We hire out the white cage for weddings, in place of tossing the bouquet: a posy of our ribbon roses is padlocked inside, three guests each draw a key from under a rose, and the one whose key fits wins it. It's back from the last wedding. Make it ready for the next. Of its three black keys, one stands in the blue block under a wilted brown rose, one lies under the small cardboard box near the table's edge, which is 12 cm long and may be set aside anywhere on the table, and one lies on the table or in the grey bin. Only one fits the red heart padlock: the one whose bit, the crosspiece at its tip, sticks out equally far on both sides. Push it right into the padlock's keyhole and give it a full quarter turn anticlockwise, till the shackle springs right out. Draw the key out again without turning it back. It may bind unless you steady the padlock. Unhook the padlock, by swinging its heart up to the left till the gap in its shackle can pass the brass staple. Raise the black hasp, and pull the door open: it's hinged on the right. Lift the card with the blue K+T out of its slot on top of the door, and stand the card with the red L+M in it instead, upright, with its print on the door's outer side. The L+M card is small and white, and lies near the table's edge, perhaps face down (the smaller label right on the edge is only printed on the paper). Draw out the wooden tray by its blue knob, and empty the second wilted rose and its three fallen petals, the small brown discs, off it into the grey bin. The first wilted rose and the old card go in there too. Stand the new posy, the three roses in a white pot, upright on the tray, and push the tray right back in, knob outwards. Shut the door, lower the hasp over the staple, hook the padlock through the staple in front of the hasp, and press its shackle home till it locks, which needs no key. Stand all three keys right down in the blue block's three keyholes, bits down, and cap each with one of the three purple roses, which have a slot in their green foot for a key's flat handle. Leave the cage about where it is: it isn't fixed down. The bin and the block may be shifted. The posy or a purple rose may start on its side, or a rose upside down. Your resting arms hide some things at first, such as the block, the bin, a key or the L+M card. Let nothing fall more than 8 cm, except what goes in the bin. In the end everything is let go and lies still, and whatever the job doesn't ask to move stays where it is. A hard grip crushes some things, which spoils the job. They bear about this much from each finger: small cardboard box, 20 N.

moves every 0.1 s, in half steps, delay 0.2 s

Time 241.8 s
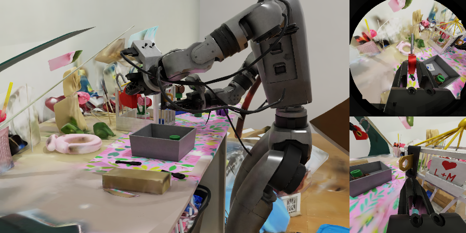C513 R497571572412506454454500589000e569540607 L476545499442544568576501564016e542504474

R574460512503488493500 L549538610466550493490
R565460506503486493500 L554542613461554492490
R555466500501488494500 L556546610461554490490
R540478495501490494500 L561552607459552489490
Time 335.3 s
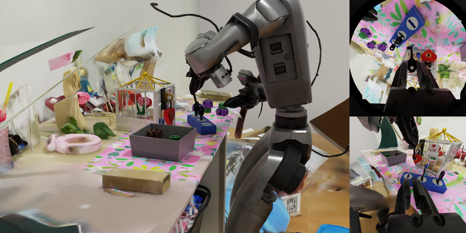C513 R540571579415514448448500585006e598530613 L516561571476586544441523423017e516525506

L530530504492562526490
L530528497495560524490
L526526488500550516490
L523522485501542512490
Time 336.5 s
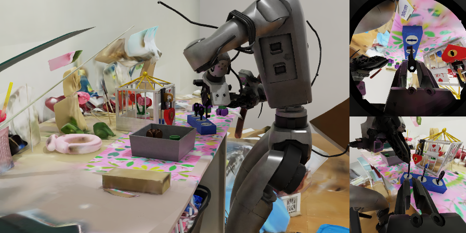C513 R540571579415514448448500585006e598530613 L525569571486583554403501475017e515524506

hold
hold
hold
hold
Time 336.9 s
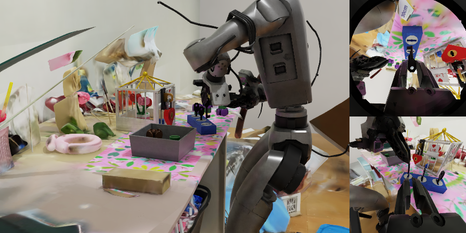C513 R540571579415514448448500585006e598530613 L525569571486583554403501475017e516524506

hold
L502504500500506500490
L502508498500510500490
L499510496500510502490
L495510497500508502490
L498510498
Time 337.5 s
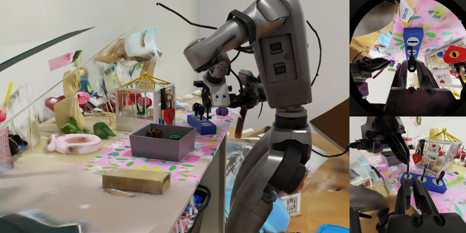C513 R540571579415514448448500585006e598530613 L526570571489583555402501478017e516524506

L498510498
L498510500
L496508501
L496504501
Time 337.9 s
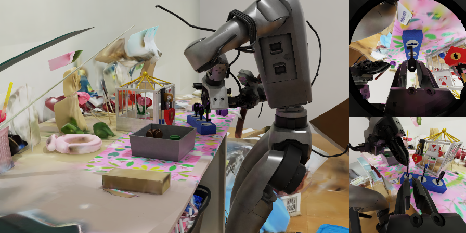C513 R540571579415514448448500585006e598530613 L526572570490583555402501481017e516524505

hold
hold
hold
L498502502
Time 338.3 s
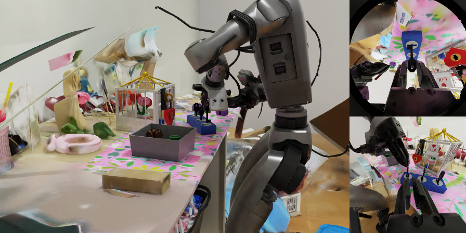C513 R540571579415514448448500585006e598530613 L525572570490583555402501481017e516524505

L499504504
L499504504
L501504504
L500504502
L502504502
L500504502
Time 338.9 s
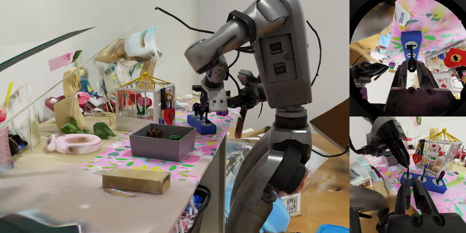C513 R540571579415514448448500585006e598530613 L525573570490583555402501481017e516524505

L500504502
L500504502
L502504502
L502506502
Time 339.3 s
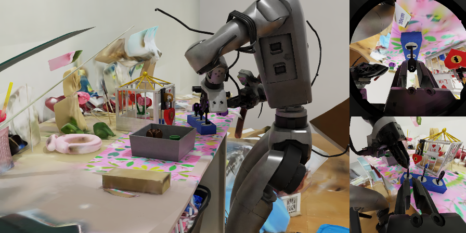C513 R540571579415514448448500585006e598530613 L525574570490583555402501481017e516525505

L500508502
L500508500
L500504500
hold
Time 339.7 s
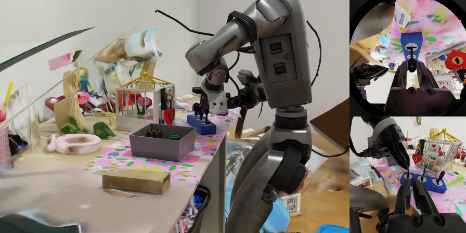C513 R540571579415514448448500585006e598530613 L525575570490583555402501481017e517525505

hold
hold
L502506500
L502512500
L500518500
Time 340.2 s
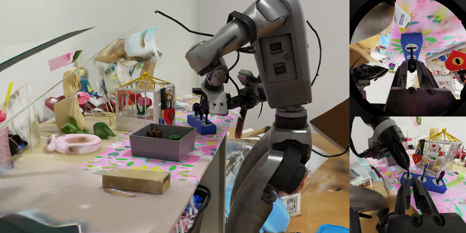C513 R540571579415514448448500585006e598530613 L525575570490583555402501481017e517526505

L500520500
L500518500
L502514500
L502508500
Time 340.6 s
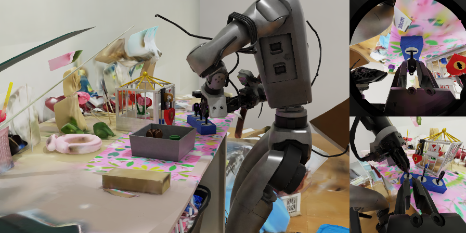C513 R540571579415514448448500585006e598530613 L525578570490583555402501481017e517527505

L502504500e495492503
L502504500e493492504
L502504498
L502504498
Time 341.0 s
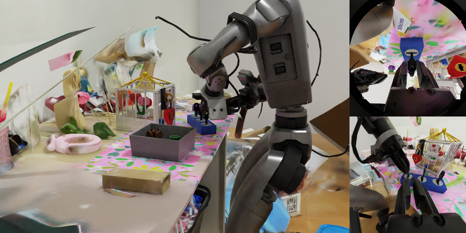C513 R540571579415514448448500585006e598530613 L525579571490582556402500481017e518527505

L502504498
L502504498
L501504496
L501504496
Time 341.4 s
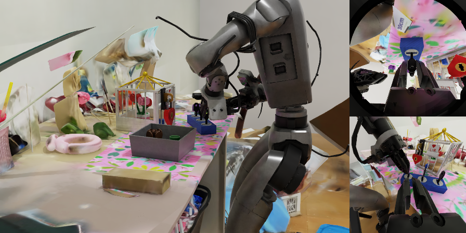C513 R540571579415514448448500585006e598530613 L525579571489582556402500481017e517526506

L502504498
L502504498
L501504496
L502504498
L502504498498500498517
L501504496498500498517
L502502498498500500514
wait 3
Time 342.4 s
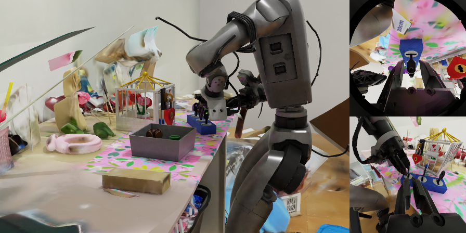C513 R540571579415514448448500585006e598530613 L525579570489583555402500481032e517526506

hold
L503486497
L503474493
R505502513503502495500 L506448490499496494500
R510504526504504491500 L508430490497492488500
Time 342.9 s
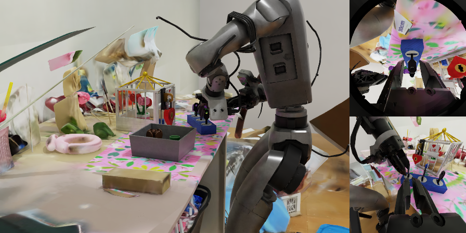C513 R540571579415514448448500585006e598529613 L526579570490583555402500481032e517526505

R524508562509510477505 L524440499494484466487
R533510591513514468505 L537460508491474449487
R539508616517518459510 L536472514488466437494
R536506625519520457508 L527474519487462435500
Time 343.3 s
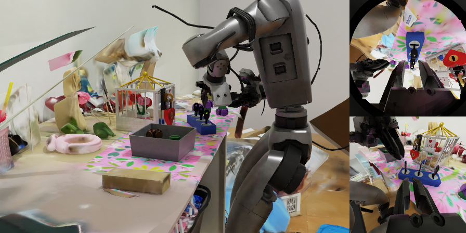C513 R543572586416524451450500587009e599525616 L528569569496585552404511475025e515521505

R528500635520518454516 L515472519492460436500
R521494637520518452512 L509472521494458436500
R502494629522518450523 L499468521496456437508
R489500615523518448517 L492468520497454439508
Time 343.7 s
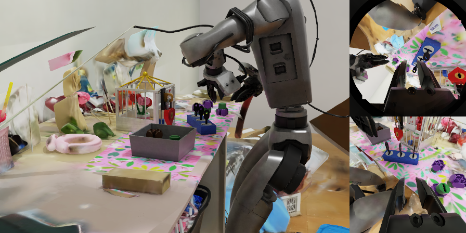C513 R550573605421548462457501590023e599511624 L534566571516587547418538457021e514521507

R484518582520518454519 L482466520501452440508
R486532554516520464511 L476464522503450440505
R494536528511518475508 L469464519509450441507
R497530523510512481500 L465464518511450440505
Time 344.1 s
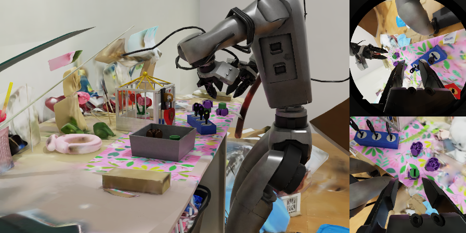C513 R550574624438575477466501594052e590497629 L534561574535578552455563437030e514520506

R497516515506506490500 L460464513517452441507
R495504513505504497500 L458464512522454442505
R494498512 L458464503526458443506
R492496510 L461462501528460442500
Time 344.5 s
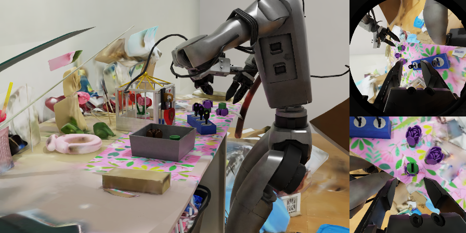C513 R550579626446582483472501596057e589498629 L530557576542563565493574433037e516522502

R492496512 L466464493530462440506
R492496510 L469464491531464440505
R492496510 L476466483533468439506
R492496510 L479466480533472439500
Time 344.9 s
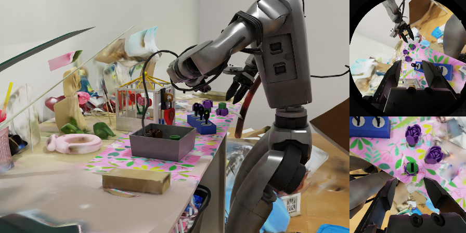C513 R550579626446583484472501596057e589498629 L525553575543534584540576449045e520525498

R492496510 L484468475535474439505
R492496510 L490470474535476439500
R492496510 L499476469534482441500
R492496510 L503478469530486444500
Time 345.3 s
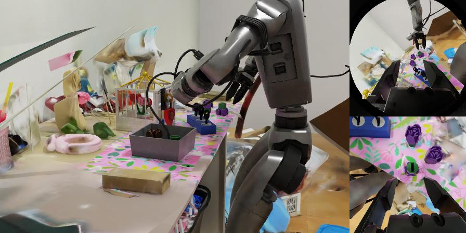C513 R550579626446583484472501596057e589498629 L524549572536507593570564468050e525529496

R492496510 L506484470526490453500
R494496510 L506490474522492460500e530522497
R495496507 L504494481515494474500
R497498505 L501496485509496484500
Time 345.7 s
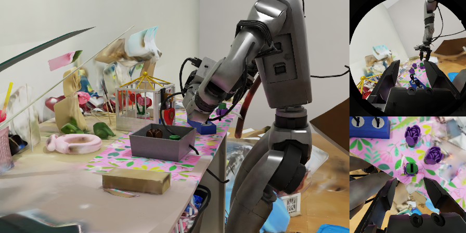C513 R549579627446582484473501596057e589498629 L526546567524477594591539486052e530534495

R497498505 L496496493505498493500
R499498504 L497500497
R499498504 L500504498
R499498504 L500504498
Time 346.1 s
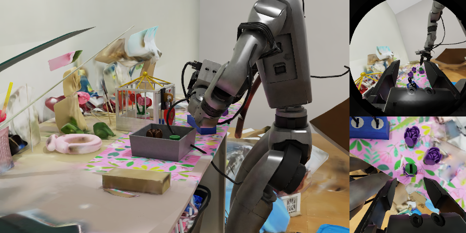C513 R549579627445582484473500596057e589498629 L526544565520469593595530490052e533536495

R499498504 L500504498
R499498504 L500504498
R499498504
R499498504
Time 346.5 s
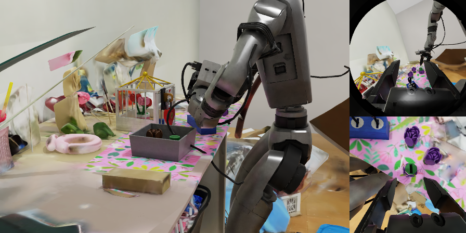C513 R549579627445582484473500596057e589498629 L526545565520469593595530490052e533536495

hold
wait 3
R491510498
R485520495
R478536493500496500500
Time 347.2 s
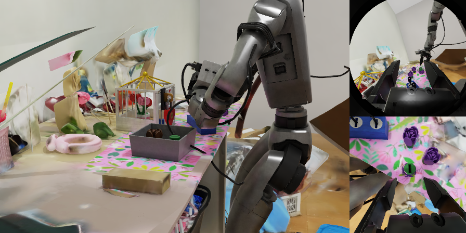C513 R549578627445582485473500596057e589499629 L526545565520469593595529490052e533536495

R480542492500494498500
R484538493502494498496
R493532495
R497524495
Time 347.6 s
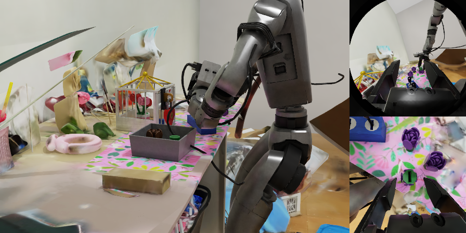C513 R544583627444581484473500596056e589505629 L526545565520469593595529490052e533537495

R496518493
R499510494500498498494
R501506494500498498494
R501504496500498498488
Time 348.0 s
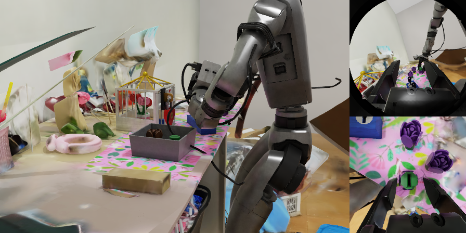C513 R542587627444582485472499596052e588509628 L526545565520469593595529490052e533537495

R501504494500498500488
R501504494500498500488
R501502494500498500488
R501502494500498500488
